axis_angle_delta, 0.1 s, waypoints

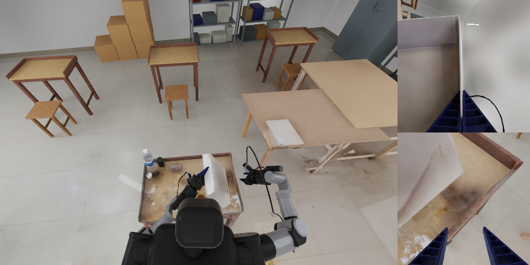R 467 -321 144, 41 52 -75, 79 -61 0, 51. L 453 -70 297, 75 -56 35, -6 47 88, 4. Camera -55 -30 1303, 62 2 -78, 1 -100 -1

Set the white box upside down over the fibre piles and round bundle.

right position: 0.1 0.1 0.0; rotation: 0.45 -0.41 0.79 0.4; gripper: 5.2
left position: 0.0 -0.3 -1.7; rotation: -0.98 0.01 -0.18 2.2; gripper: 0.0
